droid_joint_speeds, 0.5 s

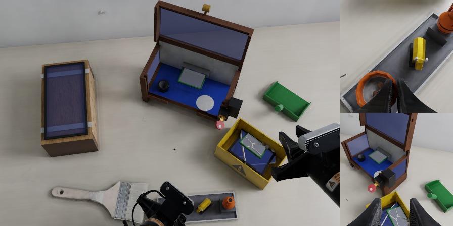R joints 15 45 -35 1 25 0, 261 -236 274, 85 22 -48, 24 -97 -1, 30. L joints -63 101 -36 -50 -11 36, 193 -16 49, 42 -47 -78, -75 -66 0, 6. Camera 4 33 950, 44 -6 -89, -13 -99 0

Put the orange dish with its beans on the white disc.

[0.00, 0.00, 0.00, 0.00, 0.00, 0.00, 0.69, 0.55, 0.07, -0.42, -0.07, 0.66, 0.77, 1.00]
